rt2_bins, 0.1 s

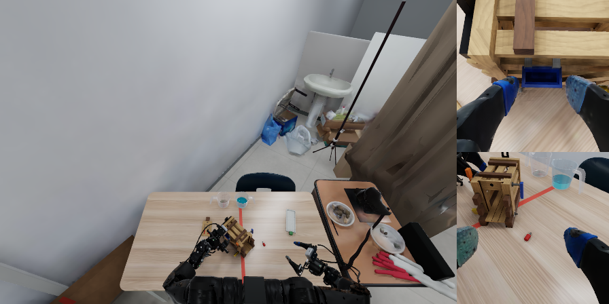R 234 -238 185, 62 75 -22, 77 -63 0, 79. L 327 96 86, 54 -53 -65, -70 -72 0, 44. Camera -109 75 1221, 70 2 -71, 3 -100 1

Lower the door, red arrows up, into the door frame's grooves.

0 128 128 128 128 128 128 36 122 134 138 128 128 128 135
